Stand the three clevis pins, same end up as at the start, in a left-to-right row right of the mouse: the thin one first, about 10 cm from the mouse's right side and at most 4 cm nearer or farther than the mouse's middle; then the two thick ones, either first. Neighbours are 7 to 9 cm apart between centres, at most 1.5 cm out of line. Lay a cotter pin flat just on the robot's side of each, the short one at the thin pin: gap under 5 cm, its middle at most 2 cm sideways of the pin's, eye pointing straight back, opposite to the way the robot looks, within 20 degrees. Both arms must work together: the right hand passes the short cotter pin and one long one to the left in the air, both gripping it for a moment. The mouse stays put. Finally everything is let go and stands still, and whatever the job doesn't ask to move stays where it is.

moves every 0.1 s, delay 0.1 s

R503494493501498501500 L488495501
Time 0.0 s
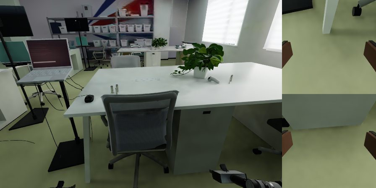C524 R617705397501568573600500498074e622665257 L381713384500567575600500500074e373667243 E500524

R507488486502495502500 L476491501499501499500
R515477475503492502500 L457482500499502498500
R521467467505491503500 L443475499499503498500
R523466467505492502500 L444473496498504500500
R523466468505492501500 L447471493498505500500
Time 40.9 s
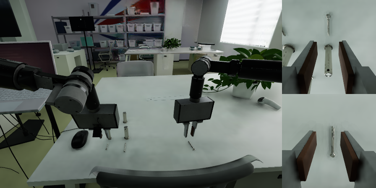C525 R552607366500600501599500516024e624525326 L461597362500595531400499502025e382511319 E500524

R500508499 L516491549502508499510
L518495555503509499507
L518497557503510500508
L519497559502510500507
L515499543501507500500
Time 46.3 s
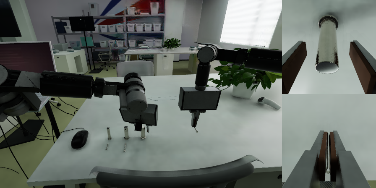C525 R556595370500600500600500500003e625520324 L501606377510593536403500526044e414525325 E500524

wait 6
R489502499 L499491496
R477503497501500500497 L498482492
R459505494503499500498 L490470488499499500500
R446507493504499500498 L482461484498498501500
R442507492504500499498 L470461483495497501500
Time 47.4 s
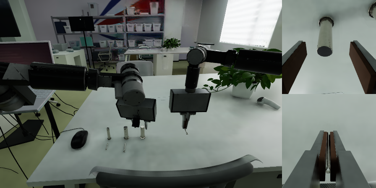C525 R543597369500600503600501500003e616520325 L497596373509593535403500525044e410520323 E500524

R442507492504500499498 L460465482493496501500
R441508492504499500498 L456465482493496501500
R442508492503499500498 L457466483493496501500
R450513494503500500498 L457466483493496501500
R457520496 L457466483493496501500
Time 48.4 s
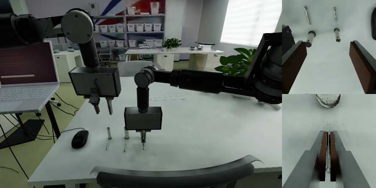C525 R501612366500599512600500500003e578531325 L465569359502598517401500514044e386507317 E500524

R500504500e502511505
R500502500500500500518
R500501500500500500518
R500501500500499500507
hold
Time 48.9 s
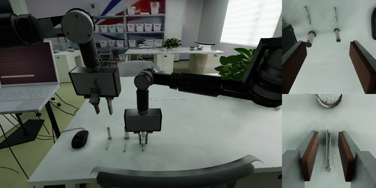C525 R501614366500599512600500500020e579533327 L465569359502598517401500514044e386507317 E500524

hold
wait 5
R500493499
R500486498
R502475496501500500507
R505467495502499500507
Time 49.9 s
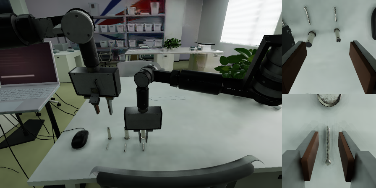C525 R501610365500599512600500501022e580531326 L465569359502598517401500514044e386507317 E500524

R516464494504496501514
R527463493506493501512e539475498
R534461493507491501516e546474496
R535462492507491501512
R537462492507491501513
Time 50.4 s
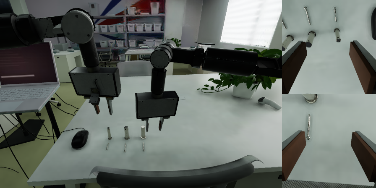C525 R513590361497598521599500513049e596518323 L465569359502598517401500514044e386507317 E500524

R536463492507491501509
R527472494506494501500
R517481496504496501500
R508491498502498500500
R502498500
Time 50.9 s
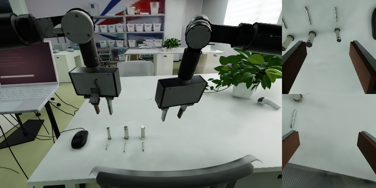C525 R528576358493595530597500525060e615508317 L465569359502598517401500514044e386507317 E500524

hold
hold
hold
hold
hold
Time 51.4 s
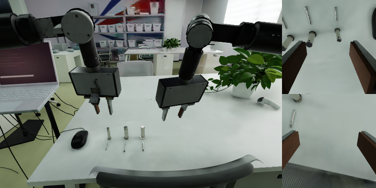C525 R528575358493595530597500525060e615508317 L465569359502598517401500514044e386507317 E500524

hold
hold
hold
hold
hold
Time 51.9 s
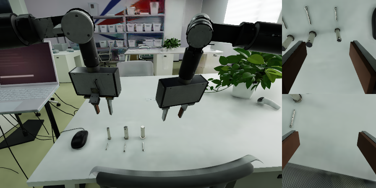C525 R528575358493595530597500525060e615508317 L465569359502598517401500514044e386507317 E500524

hold
hold
hold
hold
hold
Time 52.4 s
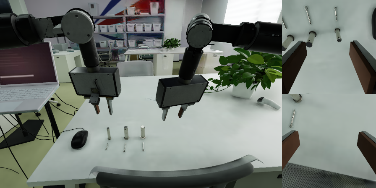C525 R528575358493595530597500525060e615508317 L465569359502598517401500514044e386507317 E500524

done
